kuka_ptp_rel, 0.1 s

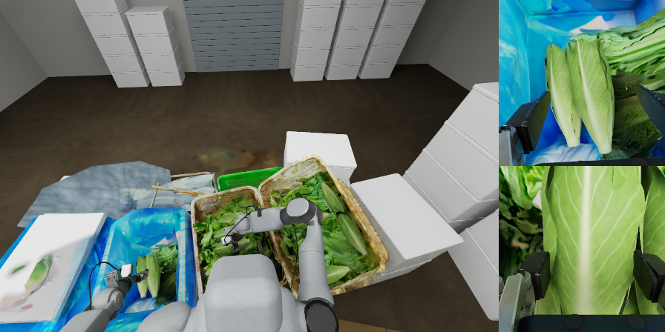R joints -146 -82 78 86 63 -23 -22, 435 101 358, 4 30 -95, 95 27 13, 67. L joints 8 34 67 -121 -93 9 -3, 276 547 476, 57 10 -82, 18 -98 0, 79. Camera -78 -18 1616, 68 -1 -73, -4 -100 -2

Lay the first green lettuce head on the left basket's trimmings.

R: PTP_REL {A1 -1.07, A2 0.44, A3 1.09, A4 -0.34, A5 -1.64, A6 -0.71, A7 -0.53}
R: GRIP(56.9)
L: GRIP(79.2)
